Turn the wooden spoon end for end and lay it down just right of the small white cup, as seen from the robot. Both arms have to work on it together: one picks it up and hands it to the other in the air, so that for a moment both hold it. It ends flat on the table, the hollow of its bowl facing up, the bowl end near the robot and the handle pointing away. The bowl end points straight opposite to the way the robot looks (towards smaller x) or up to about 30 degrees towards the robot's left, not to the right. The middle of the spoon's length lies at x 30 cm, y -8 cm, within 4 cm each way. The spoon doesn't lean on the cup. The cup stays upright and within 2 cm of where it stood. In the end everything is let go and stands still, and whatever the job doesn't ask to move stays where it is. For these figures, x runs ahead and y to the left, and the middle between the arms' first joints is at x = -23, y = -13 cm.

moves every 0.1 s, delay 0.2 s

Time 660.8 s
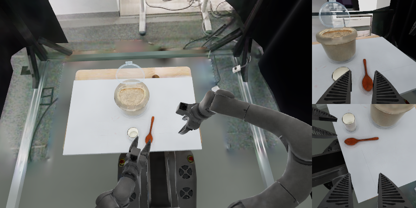C563 R537767353477597509531499595071e614663295 L486780339522550584597500475058e407746212

hold
hold
hold
hold
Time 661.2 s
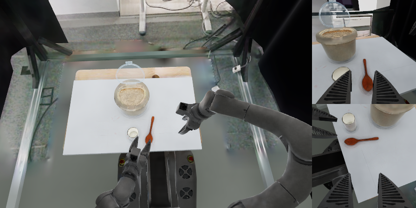C563 R537767353477597509531499595071e614663295 L486781339522550584597500475058e407746212

hold
hold
hold
hold
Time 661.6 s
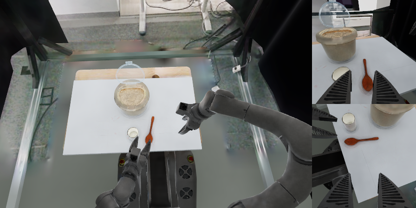C563 R537767353477597509531499595071e614663295 L486781339522550584597500475058e407746212

done
